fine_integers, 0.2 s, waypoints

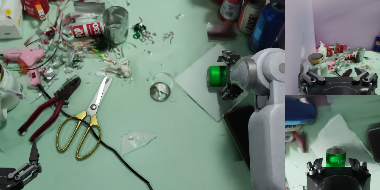R 580 -260 29, 45 11 -89, -89 10 -44, 73. L 422 230 176, 96 -13 -26, -14 -99 -2, 102. Camera 84 1 1017, 43 -5 -90, -12 -99 0
58007,-25959,2863,-18393,19841,-3240,7347,42200,22966,17632,24371,-1844,18624,10180

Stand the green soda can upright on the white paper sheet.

58118,-25762,3384,-18409,19855,-3215,4252,42200,22966,17632,24371,-1844,18624,10180
